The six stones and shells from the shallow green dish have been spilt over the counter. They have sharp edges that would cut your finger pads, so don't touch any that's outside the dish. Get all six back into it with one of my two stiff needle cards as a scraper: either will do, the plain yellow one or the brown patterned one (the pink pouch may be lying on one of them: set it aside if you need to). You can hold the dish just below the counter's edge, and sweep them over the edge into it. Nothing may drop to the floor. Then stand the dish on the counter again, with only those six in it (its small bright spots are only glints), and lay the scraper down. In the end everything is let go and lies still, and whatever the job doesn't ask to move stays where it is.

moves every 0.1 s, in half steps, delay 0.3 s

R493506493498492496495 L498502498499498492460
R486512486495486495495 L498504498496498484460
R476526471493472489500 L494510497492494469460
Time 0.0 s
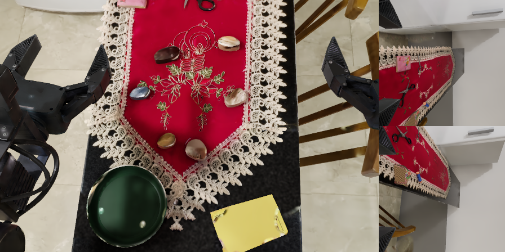C571 R560633335489525596599499512103e572663210 L450634336520525595598499480103e432665213

R463536460490460483500e600466459 L487508496490490455466e556504509
R461548449487454477500e621450456 L485510494487488445483e524502499
R462556442484450474500 L469518496484484442491
R459558435483446474500 L469520496484484436500
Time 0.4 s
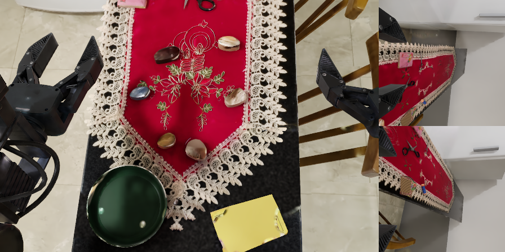C571 R554635331474529592596495528099e579661208 L450635335522526594597483482064e437665213

R459556433483446474500 L469530492480484436500
R462554428485446476500 L473530493480486440500e491498461
R460552425485446476500 L481526492482488442500e490496457
R463556420483446476500 L483532490482488442500
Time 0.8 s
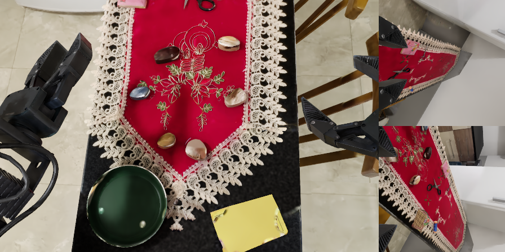C571 R543646316446546570573484566098e603647202 L447637334525525594579439495051e439665210

R463552418483444476500 L487528490482490442500
R467550414485444476500 L489526491483490446500e497494460
R468546411487446476500 L489524493485490449500e491492461
R468546407485446476500 L497522492489494465500
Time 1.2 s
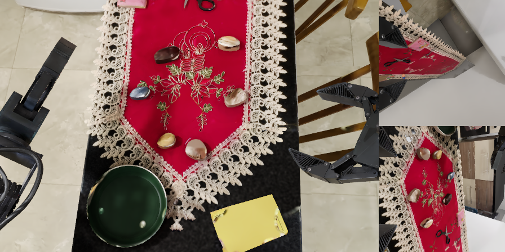C571 R535656300432562539538484591098e618632204 L443640332528524593546412509051e439665203

R469542405485444476500e525440571 L497518494491496479500
R474536413487448477500 L500508498496498488500e471494482
R478532420489452479500 Le453490478
R480520442494466487500 L505506495
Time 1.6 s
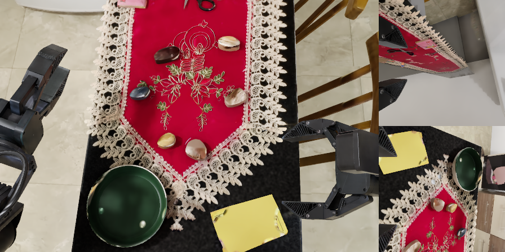C571 R528665280435575504497492600098e625621214 L441643331529523593520404517051e437663197

R483510462497478492500 L506502497
R491504481498490496500 Le473494491
R493500495 Le473494493
R500498500 L504502498
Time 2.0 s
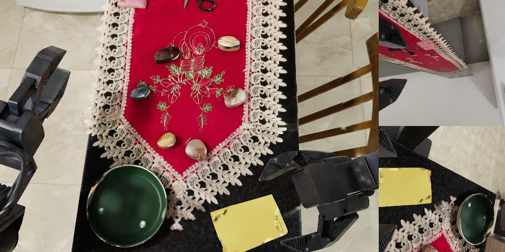C571 R525671267445582484472500596098e625620223 L441644331529523593518403518051e433662194

R500500500
hold
hold
hold
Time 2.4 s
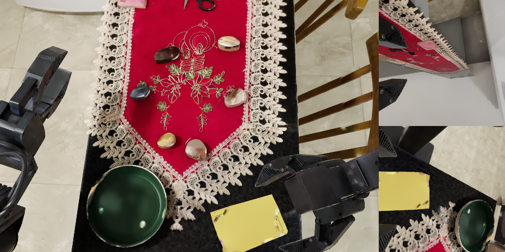C571 R524670266445582483471500596098e624620224 L441644331529523593519403518051e431662194

hold
hold
hold
hold
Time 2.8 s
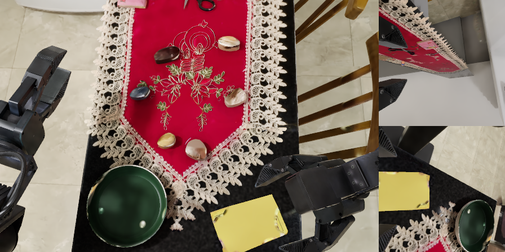C571 R524670266445582483470500596098e624620224 L441644331529523593518403518051e431662193

R502518500500500500495
R502536502500500500495
R504546498
R501546496
R501538496
R499530496
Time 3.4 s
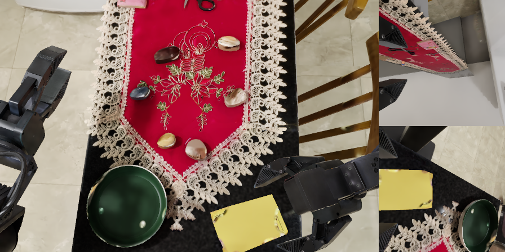C571 R524676267445582484470499595094e624621223 L441644331529523593518403518051e430662193

R500516498
R499506496
hold
hold
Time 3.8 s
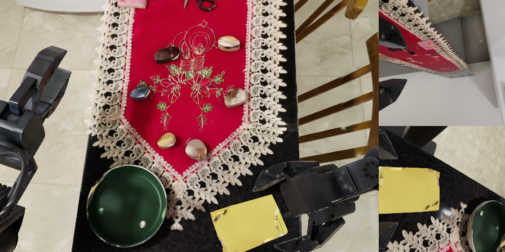C571 R525681267445582483470500595094e623622222 L441644331529523593518403518051e430662193

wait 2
R500500500500500500470
R500500500500500500470
R498500500500500500475
R502506504500502500488
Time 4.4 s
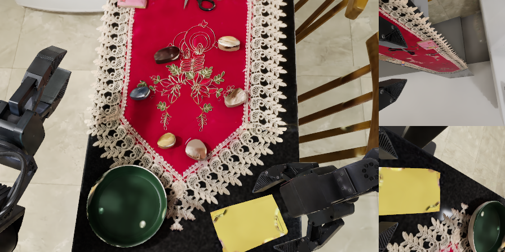C571 R525682267445582483470500596090e623623222 L441644331529523593518403518051e430662193

R504502503500502498491
R504502501500502498491
R504502501500502498491
R504502501
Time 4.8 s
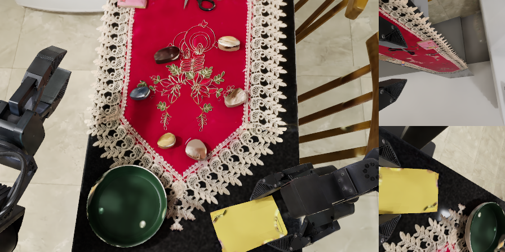C571 R524681266445582483470500595074e623622222 L441644331529523593518403518051e430662193

R504502501
R504502501
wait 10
R500488502500500500504
R499472506
R488448520498506502500 Le458488489
R480434533498514502500 Le446482485
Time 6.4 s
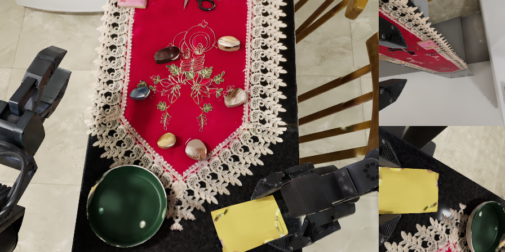C571 R525681267445582483471500596074e623623223 L441644331529523593518403518051e429661193

R469440553497526504500 L506506497
R460452566495536505500
R454456581493546505500 Le457484492
R449454587491550507500 Le446480489
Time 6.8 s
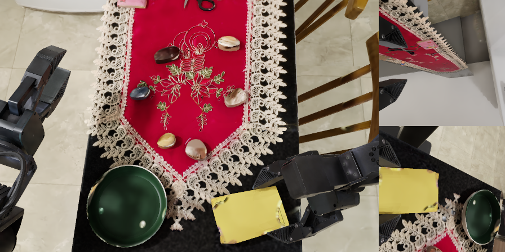C571 R523673271444582485480504598074e621625227 L441644331529523593519403518051e425660192

R445452590489552507500 L520506495
R449448589489550511500 L531506494
R465462559497530504500 L522504495
R470456577492544503500e492432582 L547508492e489492489
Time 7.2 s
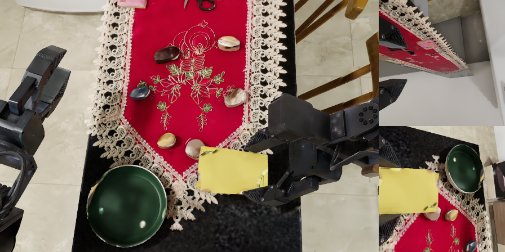C571 R515665289440580501520513597074e609634241 L442644331529523593519403518051e421658190

R461444600488560504500e478430592 L579512490e500496488
R452434613485568506500e477426590 L622518478
R449424620483574506500e479420585 L630520477
R462430612482570504500e483424571 L626518478e545506492
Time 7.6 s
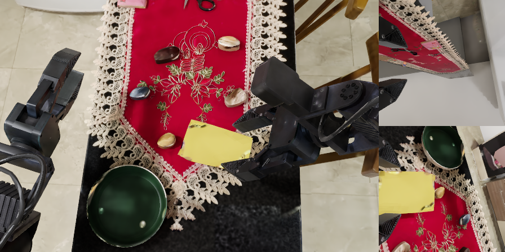C571 R509664298439579509535516592069e604631252 L452646330528523593520404518051e425659189

R500500500500500500500 L500500500500500500500
R500500500500500500500 L500500500500500500500
R495494493 L496498502502494504500
R489488507 L525500493
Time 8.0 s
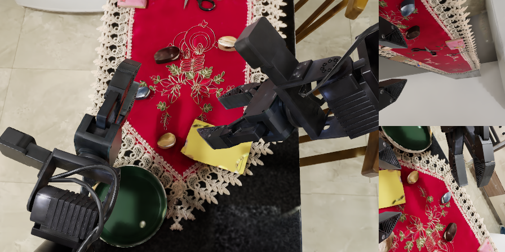C571 R503659308439577518550520584068e602625259 L471649327531524592518403519051e432660187

R494492503 L496500499
R494492501 L494500499e515500492
R494492501 L494500499e515500492
R496494501 L490502499
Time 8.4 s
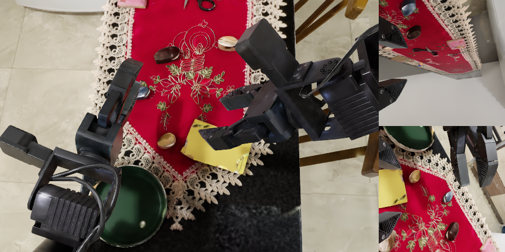C571 R503659307439577518552521583068e602625258 L471649327529524593520404518051e431660188

L496500499
hold
hold
hold
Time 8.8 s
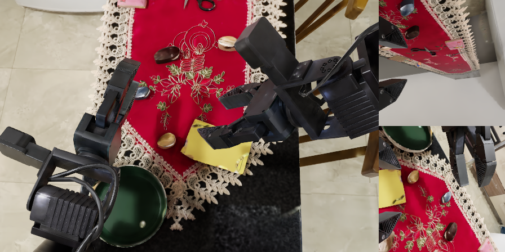C571 R502658307439577518551521583068e602625259 L470649327528523593519404518051e433660187

hold
hold
hold
hold
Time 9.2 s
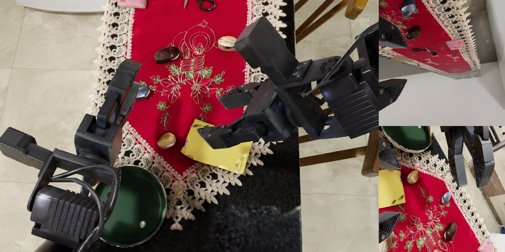C571 R502658307439577518551521583068e602625259 L471649327528523593519404518051e433660187

R507512493500496500526
R516522486500490500526
R535544471502482500521e547488460
R543558462502476500508e567472443
R541568458499478496500
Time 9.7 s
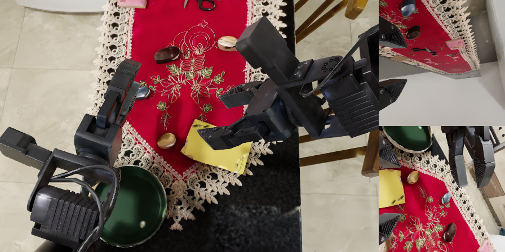C571 R503660306437576516548521585085e604625256 L471649327528523593519404518051e433660187

R527566462498484498500
R511554472498492498500
R503546479
R494532489
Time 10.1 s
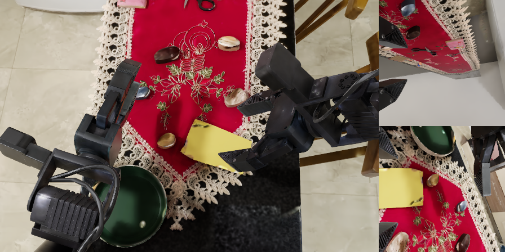C571 R510670301435575508535520591094e612623249 L471649327528523593519404518051e433660187

R497528490
R499518492
R501510494
R502504498
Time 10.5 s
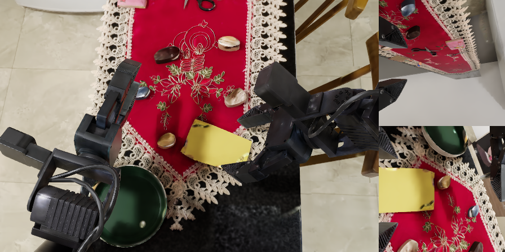C571 R510676299435576507534520592094e614623246 L471649327528523593519404518051e433660187

R502504498
R502504498
R502504498
R502504498
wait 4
R504504499
R506510499
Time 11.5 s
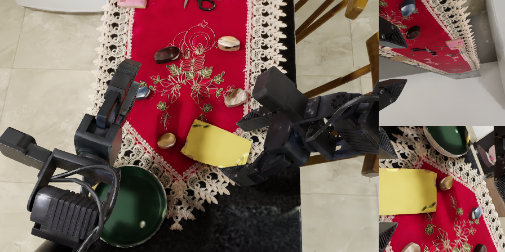C571 R510678298436576507535521591094e614624246 L471649327528523593519404518051e433660187

R504506498
hold
hold
hold
hold
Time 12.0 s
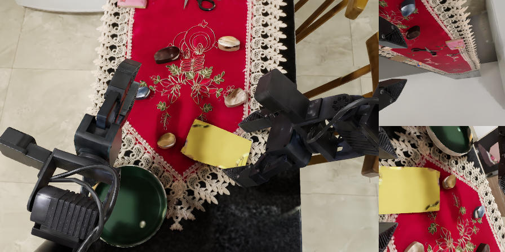C571 R511679298436576507535521591094e614624245 L471649327528523593519404518051e433660187

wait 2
R500498500500500500471
R500498500500500500471
R500498500500500500476
R502500498500500500489
R502500502502500500492
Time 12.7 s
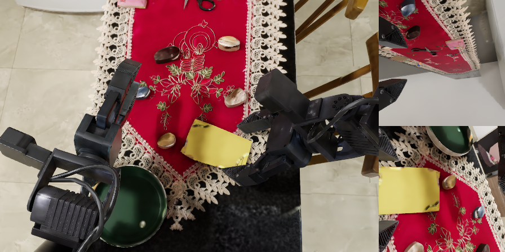C571 R510678298435576507535520592076e614624245 L471649327528523593519404518051e433660187

R502500500500500500492
R500500500500500500492
hold
hold
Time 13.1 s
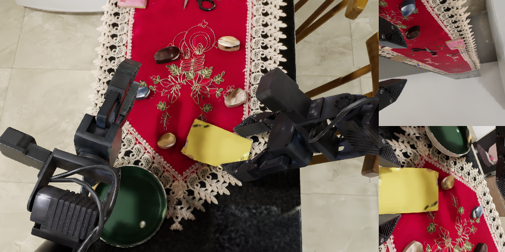C571 R511678298435576507534521592074e614623245 L471649327528523593519404518051e433660187

R500486502
R498472502
R494448515500506500490 Le459496509
R489432524500512500490 Le447494513
R480434545498526500490 L508500499
R475444558496536499490
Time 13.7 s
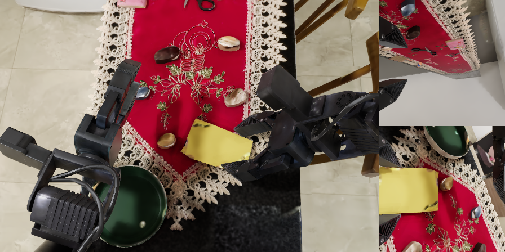C571 R510674297436577507536522591074e612624247 L470649327527523593518403518051e432660187

R470450560494540501490e464492549 L509508495e471494506
R472454560494540501490e482468545 L521516489e470494502
R486472546496530497490 L550530479
R488482530498518498490 L565540473500502498500
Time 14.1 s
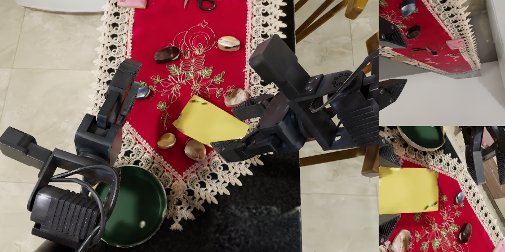C571 R505662306439577519556525579074e606625255 L471648327528522593519403518051e428659188

R494490515500508498490 L571538475497502494500
R499498504 L566532479e511504505
L553518487e496506519
L545512490
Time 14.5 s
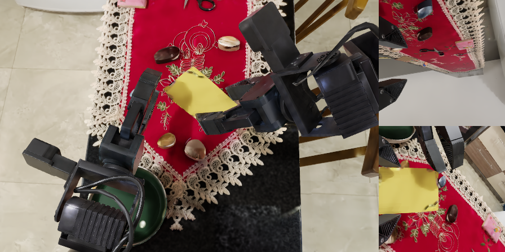C571 R503658313444579526568526569074e604621259 L482654323529522593519403517051e429659187

L524508495
L506506497e489502509
L496506499e483500508
L498506498
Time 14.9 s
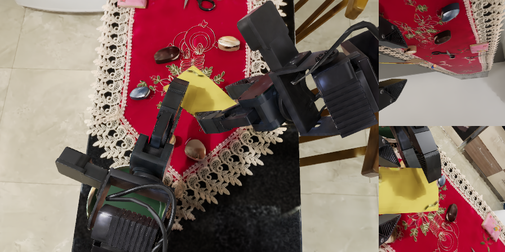C571 R503658313444579526568525569074e604621260 L490656321530522593518403517051e432660188

L498506498
L498506498
L500506498
hold
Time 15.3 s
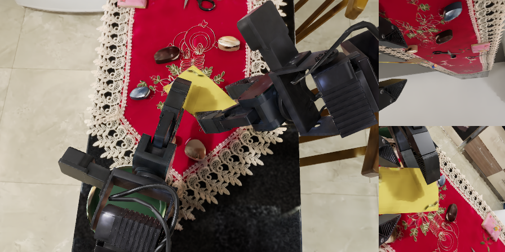C571 R503658313444579526568525569074e604621260 L491656321529522593518403517051e432660188

hold
hold
hold
hold
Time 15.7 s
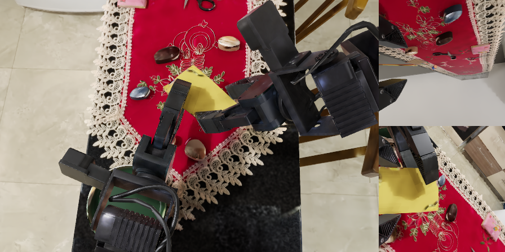C571 R503658313444579526568525569074e604621260 L491656321529522593518403518051e431660189

L500500500500500500460
L500500500500500500460
L500500500500500500460
L500500500500500500477
L500500500500500500490
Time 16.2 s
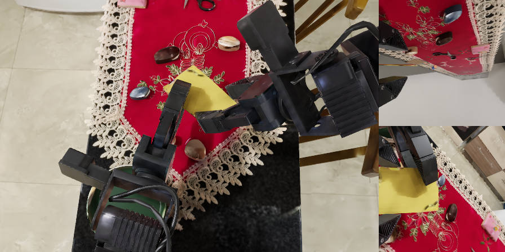C571 R503658313444579526568525569074e604621260 L491656321529522593518403518033e431660189

hold
hold
hold
hold
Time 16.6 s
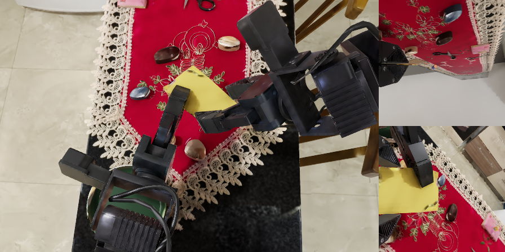C571 R503658313444579526568525569074e604621260 L491656321529522593518403518001e431660189

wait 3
R500498500500500500517
R500498500500500500517
R500500500500500502515
R500500500500500500507
hold
hold
